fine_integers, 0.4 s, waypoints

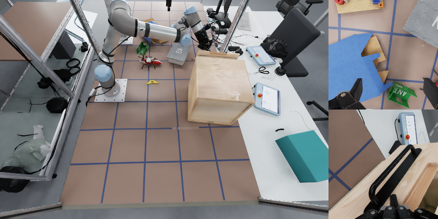R 794 -242 295, 56 -43 -71, 57 -43 70, 0. L 500 265 347, -3 -4 -100, 11 -99 3, 89. Camera 421 -1124 993, 3 49 -87, 100 -3 2
79389,-24182,29478,21548,10677,4351,0,50033,26532,34725,31003,1641,-488,8860

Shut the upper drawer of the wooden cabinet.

78801,-27669,29478,21541,10663,4358,11,50032,26528,34727,31002,1640,-488,8860
